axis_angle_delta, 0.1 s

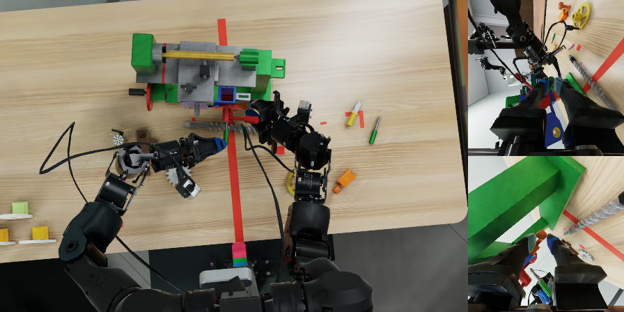R 395 -53 97, 61 61 -51, -68 7 -73, 18. L 310 15 164, 13 -94 -32, -10 31 -94, 11. Camera 175 0 1470, 8 -1 -100, -9 -100 0

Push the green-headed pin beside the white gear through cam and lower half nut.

right position: 0.2 0.2 1.0; rotation: 0.36 -0.88 0.32 1.2; gripper: 0.0
left position: 0.0 0.0 0.0; rotation: 0.86 0.10 0.50 0.1; gripper: 0.0
